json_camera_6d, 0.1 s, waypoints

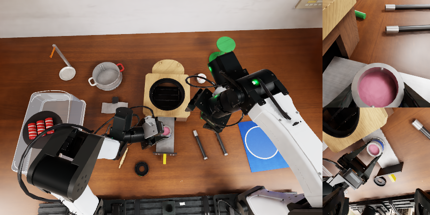R 109 29 620, -39 30 87, 76 64 12, 74. L 9 95 786, 87 -3 49, 24 89 -38, 44. Camera 796, 0 -36 -93
{"right": {"position": [0.109, 0.029, 0.620], "rotation": [0.528, -0.706, 0.473, 0.756, 0.644, 0.117], "gripper": 0.074}, "left": {"position": [0.009, 0.095, 0.786], "rotation": [0.426, -0.449, -0.786, 0.239, 0.893, -0.381], "gripper": 0.044}}

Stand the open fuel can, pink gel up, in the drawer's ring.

{"right": {"position": [0.109, 0.028, 0.620], "rotation": [0.523, -0.713, 0.467, 0.762, 0.637, 0.119], "gripper": 0.074}, "left": {"position": [0.008, 0.088, 0.779], "rotation": [0.420, -0.443, -0.792, 0.257, 0.895, -0.365], "gripper": 0.000}}
